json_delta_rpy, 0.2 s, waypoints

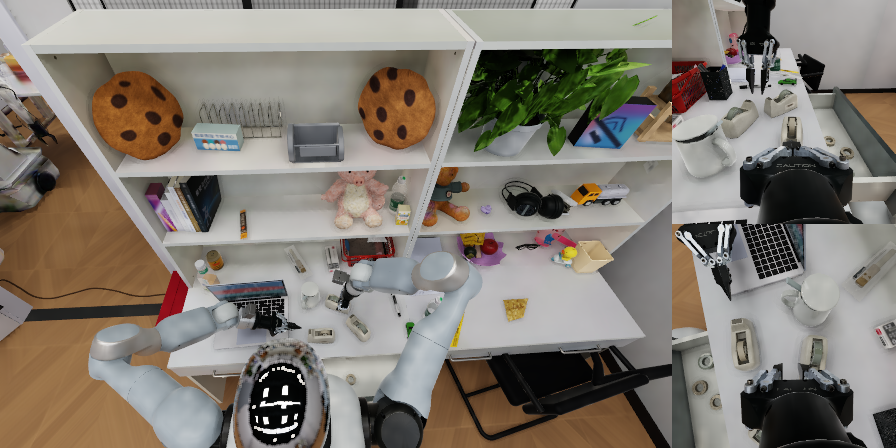R 467 -117 109, 9 28 -96, 96 -27 1, 25. L 392 40 88, 0 -88 -47, -100 0 0, 0. Camera -108 -64 1288, 65 -4 -75, -4 -100 2

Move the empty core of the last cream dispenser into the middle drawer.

{"right": {"position": {"x": -33.2, "y": 6.8, "z": -0.6}, "rotation": {"roll": -1.9, "pitch": 0.6, "yaw": 4.5}, "grip": 0.26}, "left": {"position": {"x": 0.3, "y": -0.1, "z": 0.2}, "rotation": {"roll": -0.1, "pitch": 0.0, "yaw": 0.0}}}
